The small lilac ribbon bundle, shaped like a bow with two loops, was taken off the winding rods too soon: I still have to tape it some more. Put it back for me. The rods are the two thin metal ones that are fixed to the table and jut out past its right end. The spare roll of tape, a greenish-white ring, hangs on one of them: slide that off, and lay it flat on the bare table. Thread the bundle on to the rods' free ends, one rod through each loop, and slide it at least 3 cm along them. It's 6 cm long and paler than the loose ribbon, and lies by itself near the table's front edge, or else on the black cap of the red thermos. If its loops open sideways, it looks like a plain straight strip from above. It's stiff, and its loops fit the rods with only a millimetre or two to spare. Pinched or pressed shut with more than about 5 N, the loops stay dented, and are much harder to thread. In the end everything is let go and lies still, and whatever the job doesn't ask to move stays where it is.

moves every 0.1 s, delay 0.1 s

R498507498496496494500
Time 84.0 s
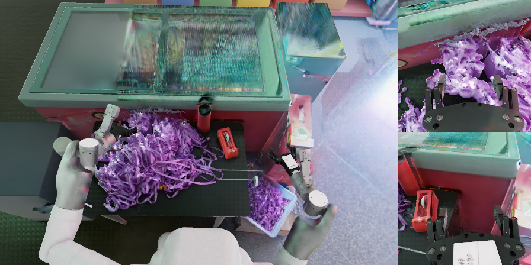C561 R585726357478526594597500523070e576751234 L424729385525560576595499469070e386717265

R495514495492493488500
R495518494490492486500
R494519494490492486500
R495519494490492486496
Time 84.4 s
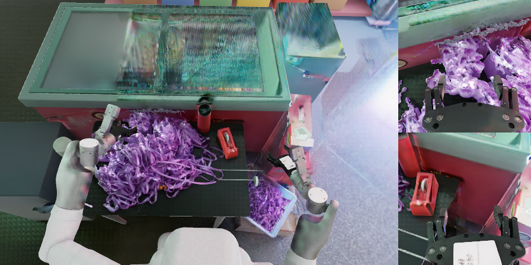C561 R583732355474541587593486534070e587747232 L424729385525560576595499469070e386717265

R494519493489491486500
R495518494489491486500
R495518494490492485500
R495517494490492485500
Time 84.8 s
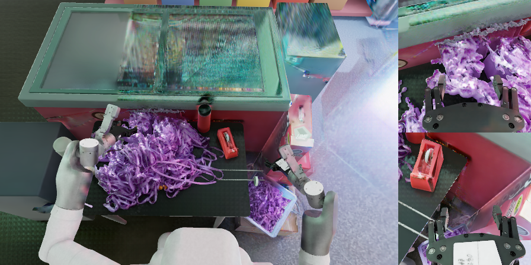C561 R581739352475559577584474548067e600739233 L424729385525560576595499469070e386717265

R494517494490491486500
R495516494490491486500
R496517494490491486500
R496516495491491485494
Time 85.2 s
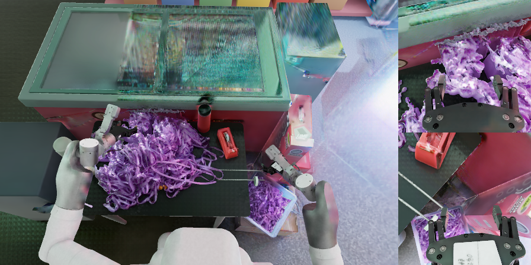C561 R578746350478574564571467562067e611728238 L424729385525560576595499469070e386717265

R496517495491492485494
R495516494490492486495
R496516494490492486500
R497514496491491486500
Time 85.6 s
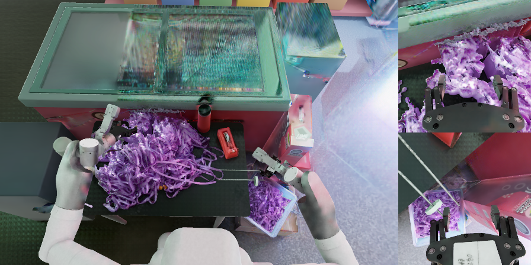C561 R576754347488586550556464575061e618718246 L424729385525560576595499469070e386717265

R496515495491491486500
R496514496491492485500e506474530
R495514496491492486500e503476532
R497513497491491485500
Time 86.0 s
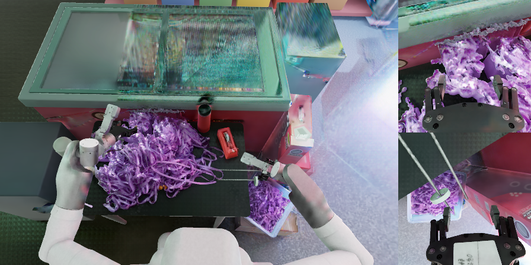C561 R574761344501593537538466586061e620709257 L424729385525560576595499469070e386717265

R496513496491491486500
R493514496491491487495
R495514496491492486495
R498506499495495491500
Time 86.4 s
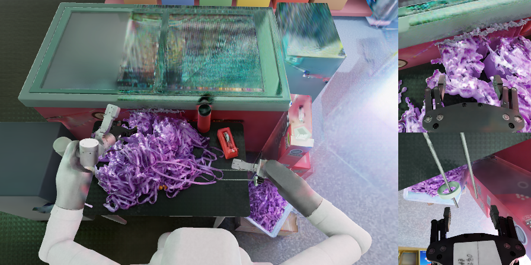C561 R572768341515596524521473594057e618701269 L424729385525560576595499469070e386717265

R499504501496496492500
R498508498494495492500e490479524
R498508498494494491500
R500503501498497494500
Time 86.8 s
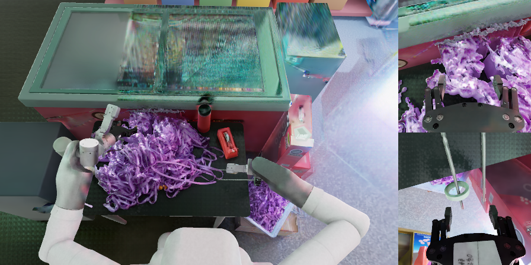C561 R571770340525595518512478597056e615694278 L424729385525560576595499469070e386717265

R499503500498498496500
R499505499497497495500
R498506498496497494500
R498506498496497494500
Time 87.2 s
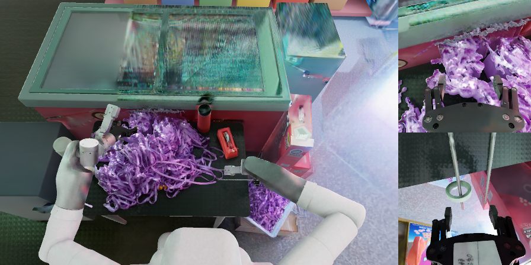C561 R571773340531594515506482598056e611690284 L424729385525560576595499469070e386717265

R499505499496497495500
R499503499498498497500
Re496490505
Re498491503
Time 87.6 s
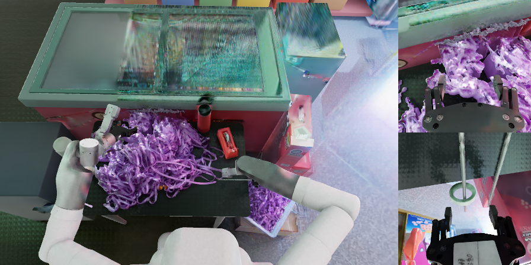C561 R570774339534593513503485599056e608687287 L424729385525560576595499469070e386717265

R501498501
hold
hold
hold
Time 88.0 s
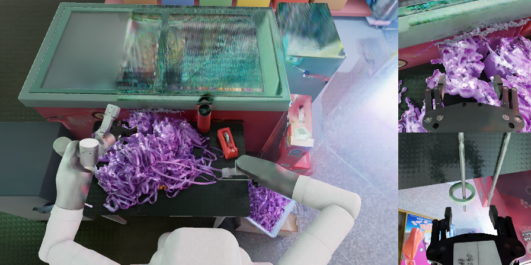C561 R570774339534593514503484599056e608686288 L424729385525560576595499469070e386717265

hold
R500510498
R501516498
R501518496
R500511498e496497504
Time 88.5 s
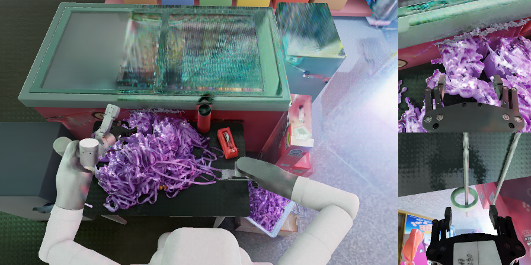C561 R571778339534593514503484599056e608687288 L424729385525560576595499469070e386717265

R500509499e496494505
R503507502
R502508500
R500508499
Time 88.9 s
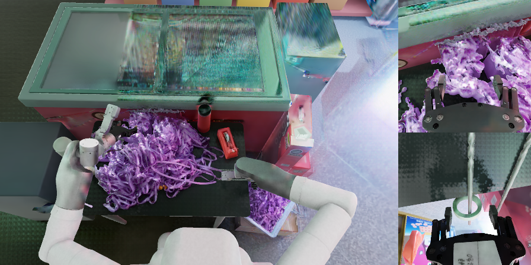C561 R571782339534593514503484599056e607688289 L424729385525560576595499469070e386717265

R500507499
R500507500e497498503
R500508500e497497504
R502503501500499499492
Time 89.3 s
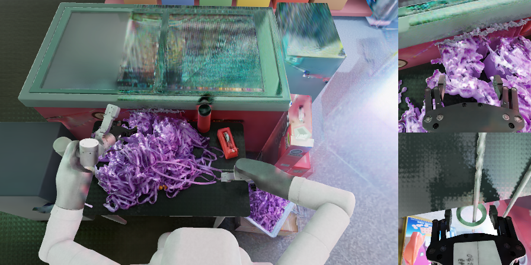C561 R570785338534593514503484599056e606688290 L424729385525560576595499469070e386717265

R501501500500499499492
R500500501500500500484
R500499501500500500484
R500499501500500500484
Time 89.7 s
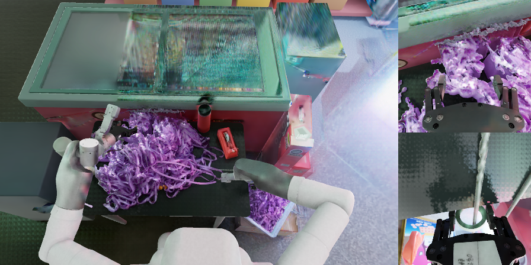C561 R570785338535593514502485599044e606688290 L424729385525560576595499469070e386717265

R501500501500500500484
R500500500500500500492
R500500500500500500492
R500500500500500500492
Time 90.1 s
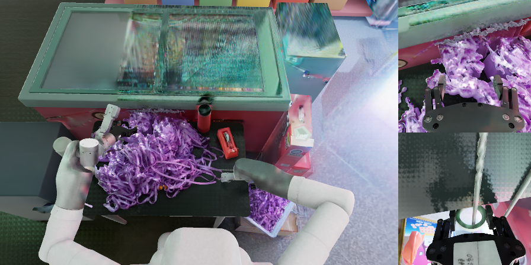C561 R571785338535593514502485599044e606688290 L424729385525560576595499469070e386717265

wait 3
R509497500
R518494500
R525493500
R528494499
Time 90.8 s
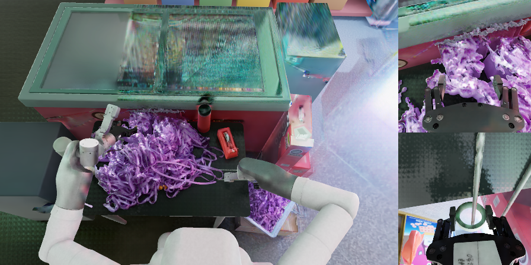C561 R576783338534593514502485599044e610686286 L424729385525560576595499469070e386717265

R527490496500500504490
R524486494500500508490
R516481492500500513490
R507479490499500516490
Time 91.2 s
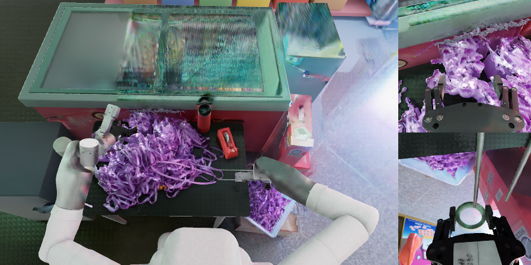C561 R585779336524596513502486599044e618683274 L424729385525560576595499469070e386717265

R497481490500500518490
R490485490500499519490
R485490489500499519490
R482493490500500519490
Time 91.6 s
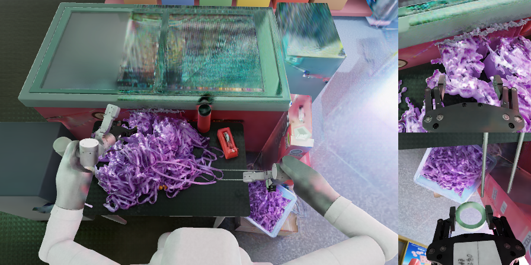C561 R581773331496599512504488599044e624682261 L424729385525560576595499469070e386717265

R480495489499499519490
R481496489499499518490
R482496490499500518490
R482496490499499519490
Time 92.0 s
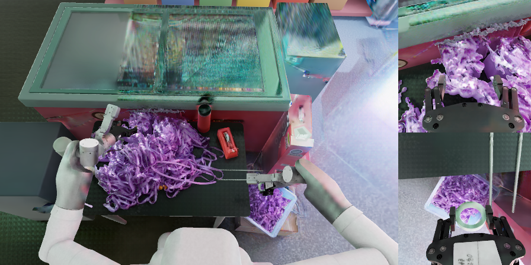C561 R571771326468594510505491599044e626683253 L424729385525560576595499469070e386717265

R482496490499499519490
R482497490499500518490
R482501490499500518490
R482504490498499518490
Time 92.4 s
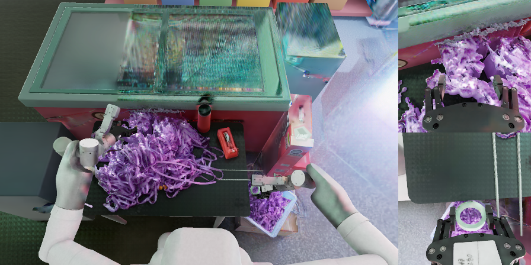C561 R562769323443582508505493600044e627684249 L424729385525560576595499469070e386717265

R482507491497499518490
R481508492498499518490
R481510492498499518490
R480511492498499519490
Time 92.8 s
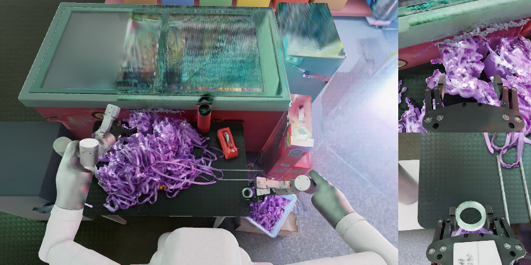C561 R553770320422563506504496600044e626687252 L424729385525560576595499469070e386717265

R481511492498499518490
R483511491498499515490
R489509494498499510490
R492509496498499507490
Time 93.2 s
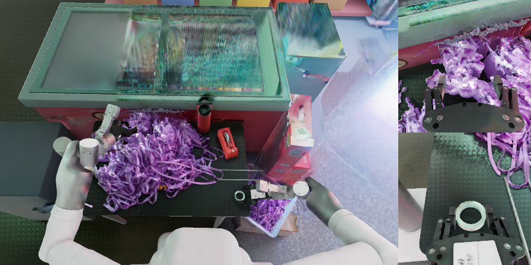C561 R546773317410544503503499600044e624692258 L424729385525560576595499469070e386717265

R492508497499499507490e496515507
R493508496499499506490e496515505
R496506498499500504490
R498506499
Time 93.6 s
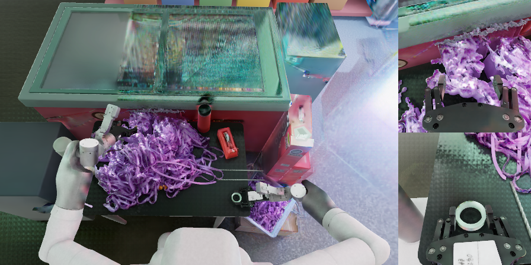C561 R544776316407537502502501600044e623696261 L424729385525560576595499469070e386717265

R498506499500500502490
R498507500
R499508499
R499506499
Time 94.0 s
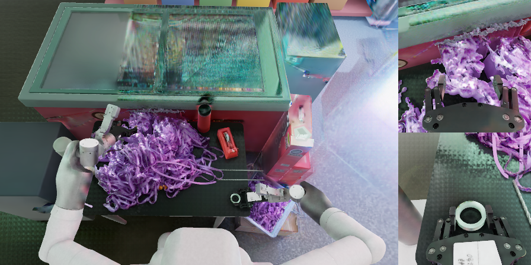C561 R543778316406535502502500600044e622698262 L424729385525560576595499469070e386717265

R500503499500500501519
R500501500500500501519
R500501500500500500514
hold
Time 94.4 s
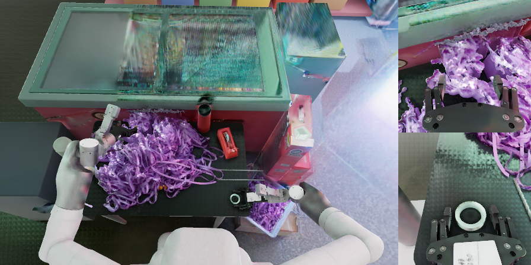C561 R543779316406534502502500600061e622698263 L424729385525560576595499469070e386717265

hold
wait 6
R500494500500500499500 L494501486
R500488500500500497500 L489502472499500501500
R500483502501500497500 L483504466498500502500e476475463
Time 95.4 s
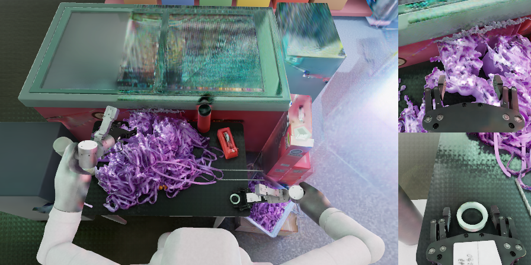C561 R543777315407537501502501600061e622697262 L423729380526560575595499469070e383715260

R499487502 L489504477e479472473
R499491502501500496500 L485505477498500503500
R500492501500500493500 L487505469
R499488502501499493500 L484504465498500502500
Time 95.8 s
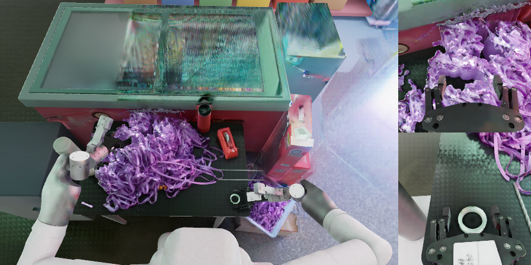C561 R543774315410543501502501600061e624694259 L418729369526561575595499468070e377706248

R499491502501499495500 L490506475497501502500e492477474
R498493502501500494500 L491507475e499496476
R499496501500500490500 L487506469498501501500
R497493501501499489500 L486506465497500500500
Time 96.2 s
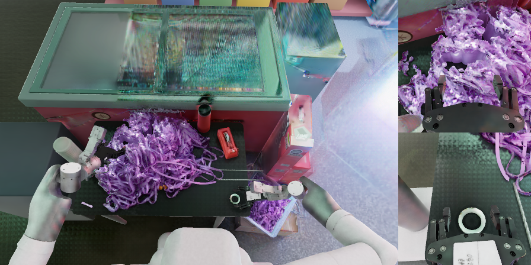C561 R542772315415553500501501600061e625691256 L413731358526564572594500467070e376703236

R498493502501499494500 L490504477
R498494502501499494505 L491503477
R499497501500499490505 L488504470499500500500e507502469
R497493501501499489500 L485505466498500500500e508498465
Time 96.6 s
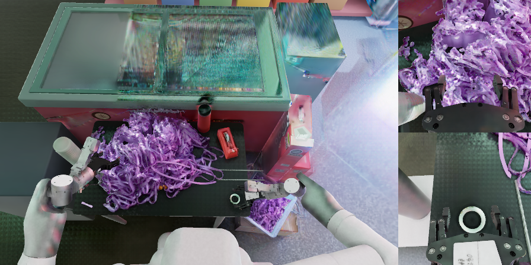C561 R542771315424565499500501600065e626688255 L408732345526565571594499466070e379709224

R497494502501499493500 L489505478
R497494502501499493500 L488510479498500500500
R498496501501499490500 L485513475498501501500
R496493500501498489500 L480516471
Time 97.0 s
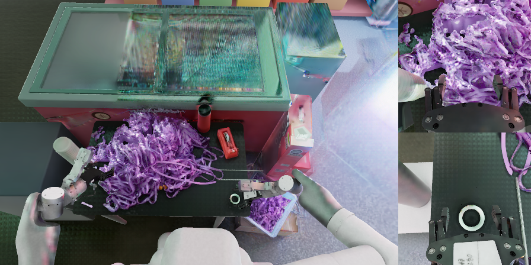C561 R542770315434575499499501600065e626687256 L402736336526567569594500465070e383707214

R496493500501499489500 L480519474498499500500e510489471
R496493501501499489500 L479523477497499500500e508487475
R496494501501498489500 L478526477497500501500
R497495501501498494500 L485518485
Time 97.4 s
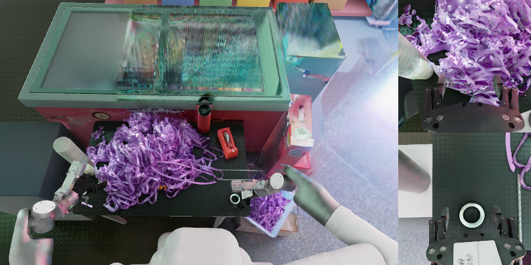C561 R541768315446584498498501600065e625686258 L395744327525569568594500465070e386705204

R497496501e500504501 L485518486
Re500505499 L482521483499500500500
L478527478497499500500
L486519485
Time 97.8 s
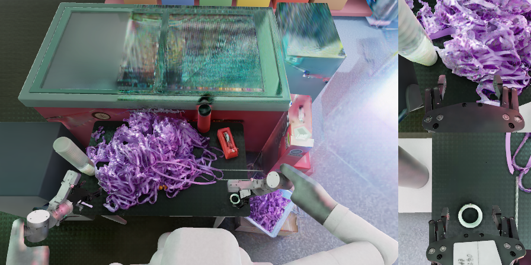C561 R540768315447585498497500600065e625687259 L389750322525570567594501465070e389703200

L486519486
L483523484498501500500
L481528482
L487520487
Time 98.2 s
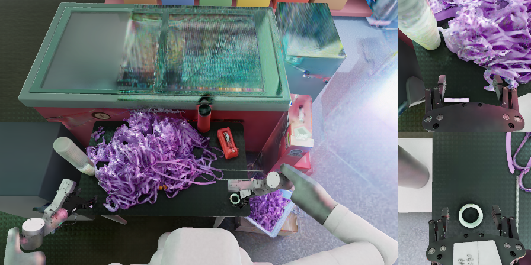C561 R540768315447585498497500600065e625687259 L383759316525571566593500464070e390702198

L490518490
L491517493
L492517493
L494513494
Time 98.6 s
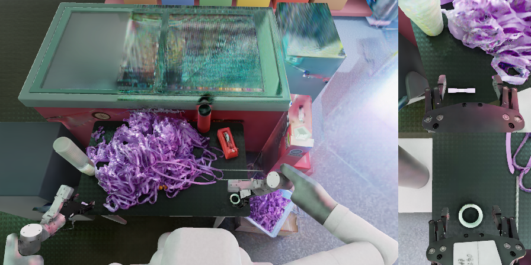C561 R540768315447585498497500600065e625687259 L379766313525571565593500464070e390702197

L496510496
L497508497
L497507497
L496507498
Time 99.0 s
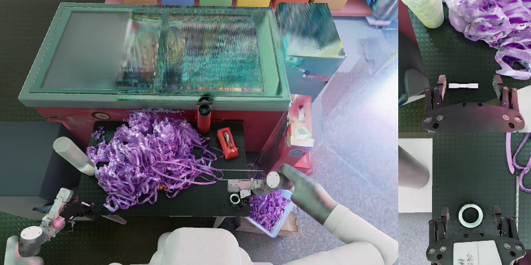C561 R540768315447585498497500600065e625687259 L377768312525571565593500464070e390702197

L496507498
L497507498
L499504498
hold
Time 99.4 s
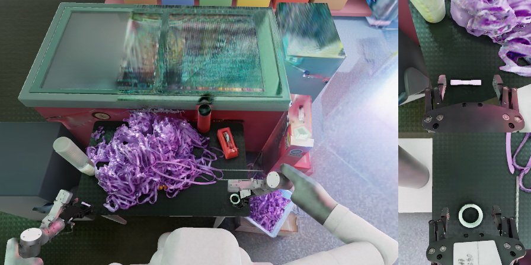C561 R540768315447585498497500600065e625687259 L376771311525571565593500465070e390703198

hold
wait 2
L499508502
L498513503
L498514503
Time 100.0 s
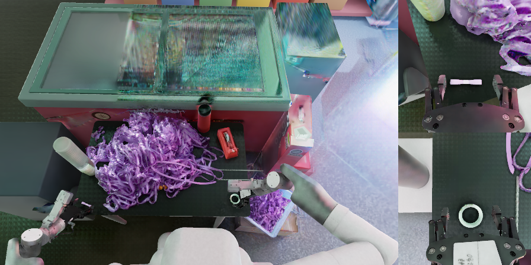C561 R540768315447585498497500600065e625687259 L376774311525571565593499464070e390703198

L499510503
L499508503
L499507502499501501500
L499507502
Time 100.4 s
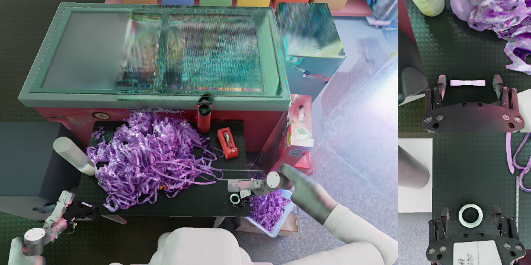C561 R540768315447585498497500600065e625687259 L376778312525572565593500464070e389704200

L499507502
L499507502
L499505502
L500502501501500500495
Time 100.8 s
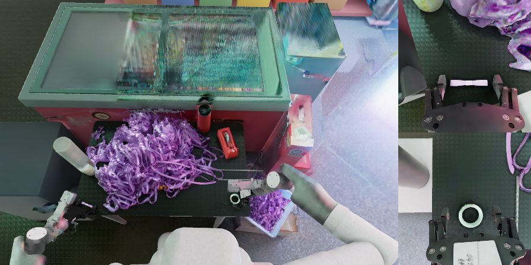C561 R540768315447585498497500600065e625687259 L376780312526572564593500464070e388704201

L500500501501500500495
L499500500500499500495
L499500500500499500495
L499500501500500500495
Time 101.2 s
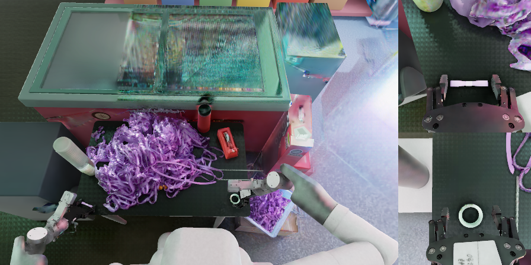C561 R540768315447585498497500600065e625687259 L376780312525572565593500464064e388705201

L499500501500500500495
L500500500500500500495
L500500500500500500495
L500500500500500500495
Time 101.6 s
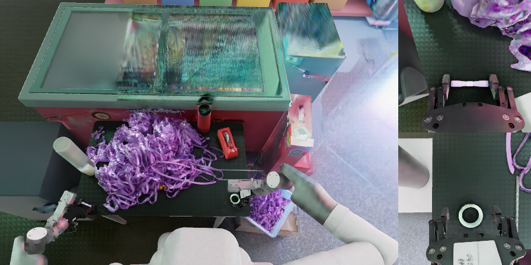C561 R540768315447585498497500600065e625687259 L375780313525572565593500464059e388705201

L500500500500500500495
L500500500500500500495
L500500500500500500508
hold
